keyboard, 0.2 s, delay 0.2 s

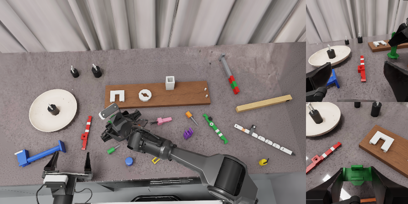R -146 764 309, -47 70 54, 76 0 65, 48. L -286 767 175, -1 12 99, 99 12 -1, 100. Camera 852, 0 89 45, 100 0 0

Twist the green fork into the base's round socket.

R> x44
